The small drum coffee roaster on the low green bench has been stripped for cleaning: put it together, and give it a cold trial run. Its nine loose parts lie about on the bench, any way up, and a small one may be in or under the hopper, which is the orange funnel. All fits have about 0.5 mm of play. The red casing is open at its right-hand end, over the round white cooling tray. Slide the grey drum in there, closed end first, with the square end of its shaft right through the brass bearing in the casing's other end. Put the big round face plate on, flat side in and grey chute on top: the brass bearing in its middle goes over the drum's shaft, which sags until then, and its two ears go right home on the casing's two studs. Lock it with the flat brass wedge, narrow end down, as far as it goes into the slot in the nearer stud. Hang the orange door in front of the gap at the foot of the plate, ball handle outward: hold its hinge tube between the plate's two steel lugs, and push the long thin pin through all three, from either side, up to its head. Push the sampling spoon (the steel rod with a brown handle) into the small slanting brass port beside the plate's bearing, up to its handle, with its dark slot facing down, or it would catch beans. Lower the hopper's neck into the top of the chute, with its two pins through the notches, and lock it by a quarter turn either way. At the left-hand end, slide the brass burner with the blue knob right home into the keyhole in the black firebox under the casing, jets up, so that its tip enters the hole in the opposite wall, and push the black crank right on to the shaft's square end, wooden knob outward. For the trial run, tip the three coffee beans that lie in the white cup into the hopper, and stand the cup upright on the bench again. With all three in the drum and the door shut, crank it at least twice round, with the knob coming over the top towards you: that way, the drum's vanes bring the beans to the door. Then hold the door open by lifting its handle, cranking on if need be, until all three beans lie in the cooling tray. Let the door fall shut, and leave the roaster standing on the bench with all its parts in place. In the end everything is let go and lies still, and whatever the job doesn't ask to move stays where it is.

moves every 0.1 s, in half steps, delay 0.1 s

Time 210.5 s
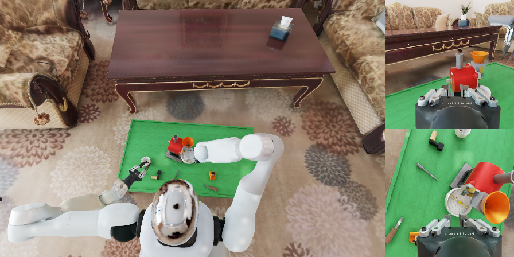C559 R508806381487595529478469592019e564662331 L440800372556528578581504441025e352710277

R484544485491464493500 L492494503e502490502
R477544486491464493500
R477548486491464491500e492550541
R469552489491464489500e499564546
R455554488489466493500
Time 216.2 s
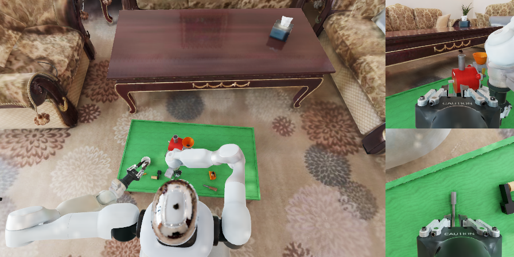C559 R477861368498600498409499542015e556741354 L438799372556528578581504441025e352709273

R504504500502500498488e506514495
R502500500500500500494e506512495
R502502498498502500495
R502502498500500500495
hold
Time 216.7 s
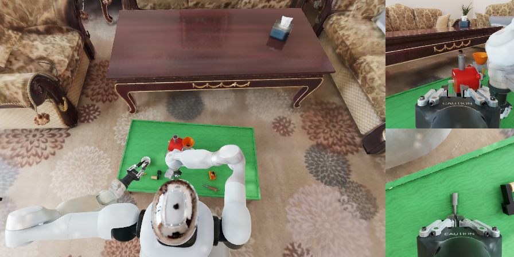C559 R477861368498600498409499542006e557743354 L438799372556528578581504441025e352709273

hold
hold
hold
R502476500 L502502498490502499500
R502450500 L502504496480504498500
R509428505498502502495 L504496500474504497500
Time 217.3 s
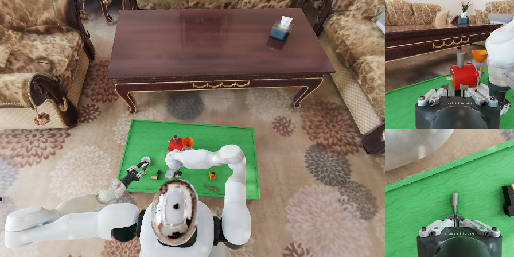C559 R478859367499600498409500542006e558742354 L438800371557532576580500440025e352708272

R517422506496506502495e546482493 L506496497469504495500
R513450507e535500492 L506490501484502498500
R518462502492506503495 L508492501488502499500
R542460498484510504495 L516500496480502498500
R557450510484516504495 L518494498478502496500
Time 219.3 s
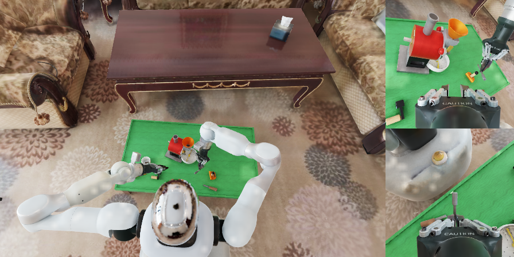C559 R518820366487589457427521565006e591720343 L470802364566569530573451452025e351722288

R519486512 L546496499490502499500
R509494507 L548496499490502499500
R500496504e488470503 L560500498484500500500
R498494504e484462506 L576496492484504498500e530562577
R503494508 L546498499492502499500e520540544
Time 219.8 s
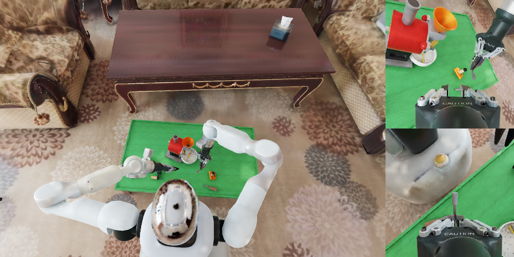C559 R520818366486588455428522566006e590712344 L485802362567572519572444458025e355733304

R500496504 L540500500492500497500
R498498502e486472503 L542502498490500499500
Re480462506 L544500498490502499500
R502498504 L534500499492500499500
L526502501494500499500
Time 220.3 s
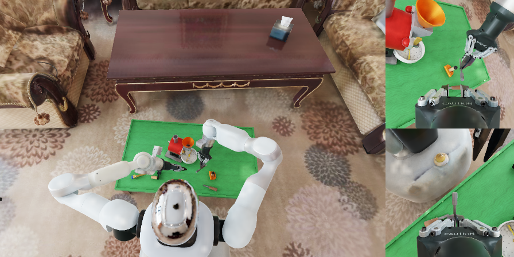C559 R520817367486589456428522566006e587707345 L496802361568572512570440462025e361741316

L516502500
Re480468504 L512500501496500500500e508492519
Re478464504 L514500499e508490523
R504498504 L516500502496500500500
L514502501
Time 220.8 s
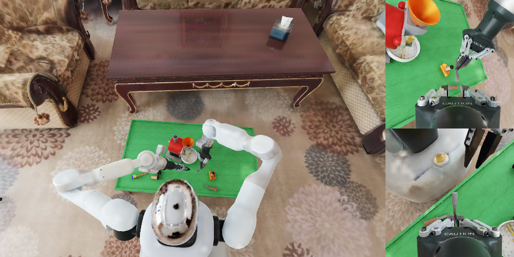C559 R520817367486589456428522566006e585703345 L500802360569572509570438464025e364741321

L514502501496500500500
Re484476504 L514502499
Re484476504 L508502501
Le501490506
Le500490504
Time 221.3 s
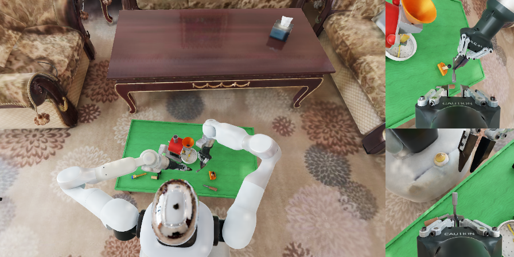C559 R520817367486589456428522566006e583701346 L503802360569572507569437465025e366742324

hold
hold
hold
hold
hold
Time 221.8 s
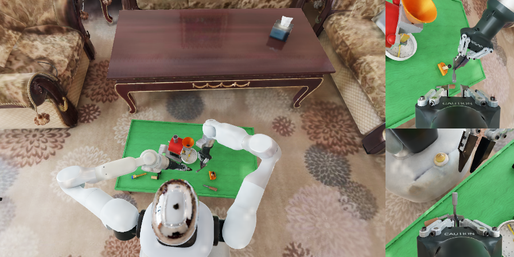C559 R520817367486589456428522566006e583701346 L503802360569572507569437465025e366741325

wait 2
L514514503
L528530501500498498500
L522526496
L520524494
L522522502
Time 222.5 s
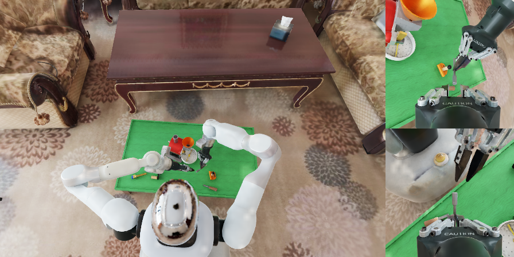C559 R520817367486589456428522566006e583701346 L507806360569572508569437466025e368744327

L520522496
L516518498e512500517
L516516498e512498517
L514512501
L508508499
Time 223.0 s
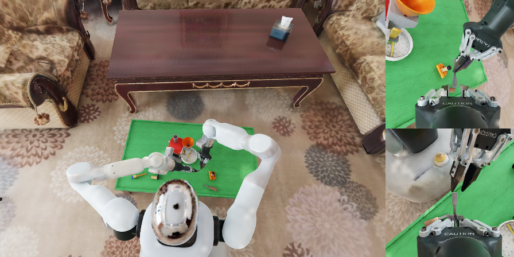C559 R520817367486589456428522566006e583701346 L511810361569572508569436466025e372746331

L508508499
L510510499
L512512499
L510512497
L508508497
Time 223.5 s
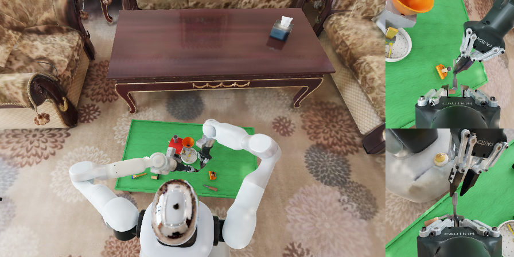C559 R520817367486589456428522566006e583701346 L513812361569572508569437466025e373747333

L504502498
hold
hold
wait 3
L502502496500500500490
L501502494502500500490
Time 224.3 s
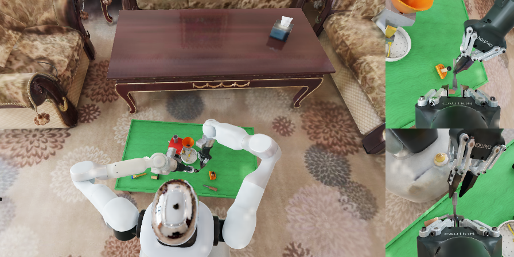C559 R520817367486589456428522566006e583701346 L513813361569572508569436466024e374748333

L501502494500500500477
L500502496500500500483
L500500500500500500490
L500500500500500500490
L500500500500500500490
L500500500
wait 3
R500500500500500500515
R500500500500500500515
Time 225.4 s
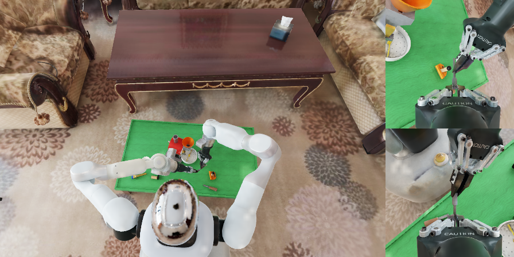C559 R520817367486589456428522566006e583701346 L514813360569572508569437466010e374748333

R500500500500500500513
hold
hold
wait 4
R503482510
R506464520
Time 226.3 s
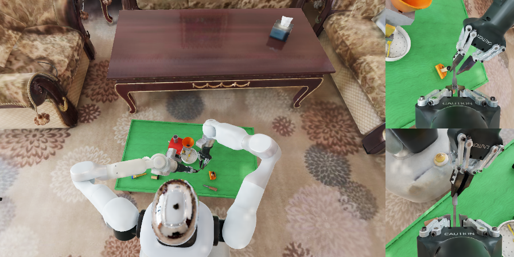C559 R520817367486589456428522566019e582700346 L514813360569572508569437466010e374748333

R507448529
R507444531
R507454527e487464495
R504462522e481462496
R507482511
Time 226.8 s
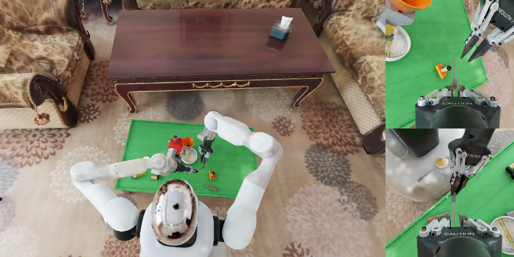C559 R521806372486588456428522566019e582695345 L514813360569572508569437466010e374748333

R505494506
hold
hold
hold
R510512497504508498515 L484512504504494498490
R520522496510516495515 L469522509509488493490
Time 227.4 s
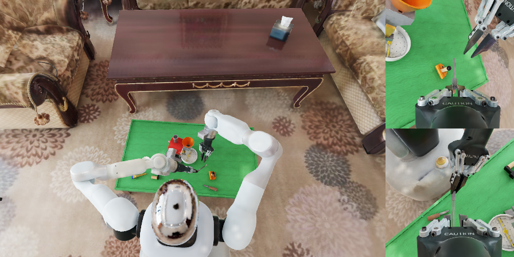C559 R522804374486589457429521567021e581692344 L513813361570571509569437465010e373748331

R531532491513522491511 L449536509513482489490
R535536488515524486500e522474476 L442540508515480486490
R525526487509516491500e511480485 L458532500507486493490
R525524489509516491500 L460532502507486493490
R532532495513522489500 L453530513515482486490
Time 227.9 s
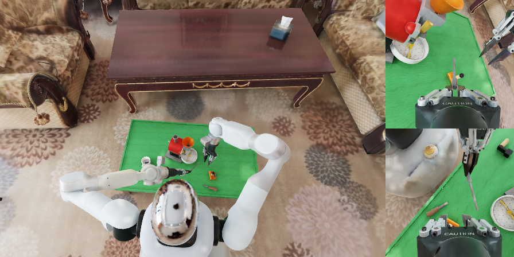C559 R528812373486594469444518581033e586688339 L503820364573563527568434468011e364747318

R527526489509516491500 L452540503509484493490
R525526487511518491500 L452538507509484493490
R529532493515524490500 L447534515515482486490
R527528487509518491500 L448540507509484493490e488506461
R525528487509516491500 L456538504508486495490e493510471
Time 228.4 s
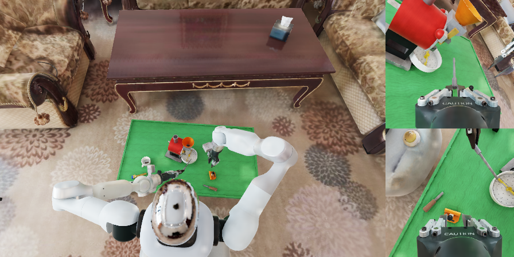C559 R535819372490598483462512592033e591687335 L491828367574551545566431470011e359747308

R523528494513518491500e527512485 L463522514511486491490
R527528487509518493500e527514485 L459532510509488493490
R517524488508516495500 L470526505506492497490
R517520492507514493500 L478518504504494498490
R515518488505512493500 L486508503504496498490
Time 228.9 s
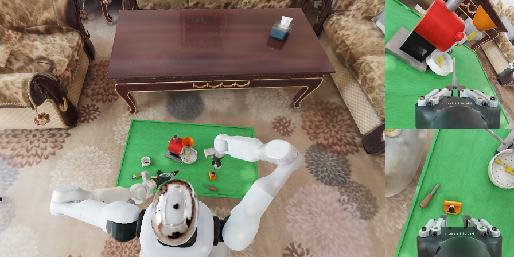C559 R541825372495600494477505597033e595689333 L483833369572543555565430471011e359749304

R511514491506508495500 L488510501502496500490
R509512493504508498500 L492506501502496498490
R509512493504508498500e490490503 L496504500
R510514495504508498500e484486506 L498504500
R512512495504506496500
